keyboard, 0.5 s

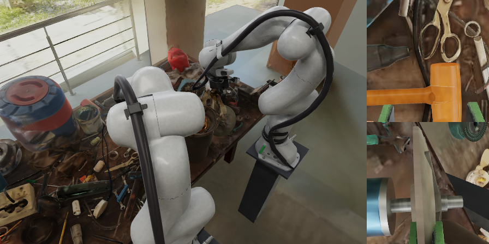R 190 892 940, 16 84 -53, 24 -55 -80, 15. L -186 892 768, -21 96 -18, -74 -4 67, 65. Camera 1056, 0 73 69, 100 0 0

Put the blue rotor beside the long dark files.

R> a9 w3 e11 x14 L> x1
